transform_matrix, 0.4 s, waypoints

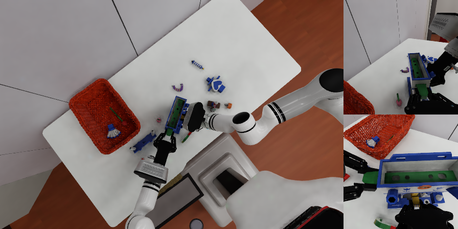R 393 3 69, 40 29 -87, 56 -83 -1, 16. L 379 97 142, 49 -72 -50, -83 -55 -2, 22. Camera 381 80 825, 8 -6 -100, -61 -79 0
right matrix: 0.722 0.563 0.402 0.393 0.486 -0.826 0.285 0.003 0.493 -0.010 -0.870 0.069; gripper: 0.016
left matrix: 0.259 -0.833 0.490 0.379 -0.424 -0.554 -0.717 0.097 0.868 -0.021 -0.496 0.142; gripper: 0.022

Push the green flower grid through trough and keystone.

right matrix: 0.722 0.563 0.402 0.394 0.486 -0.826 0.285 0.002 0.492 -0.010 -0.870 0.068; gripper: 0.000
left matrix: 0.257 -0.835 0.486 0.373 -0.435 -0.549 -0.714 0.107 0.863 -0.028 -0.504 0.142; gripper: 0.000
